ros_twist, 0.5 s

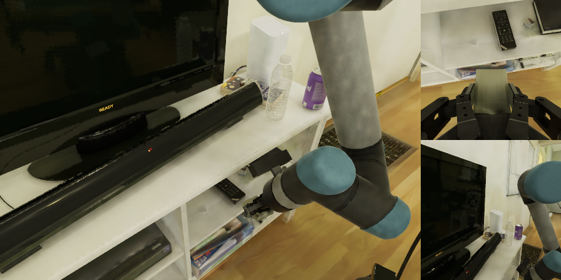R 350 249 209, 45 -11 -89, -21 -98 1, 46. Camera 123 615 768, 57 -51 -64, -66 -75 1

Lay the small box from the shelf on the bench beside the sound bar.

twist: {linear: {x: 0.053, y: -0.115, z: 0.214}, angular: {x: -0.02, y: -0.09, z: 0.18}}
gripper: {position: 0.030}
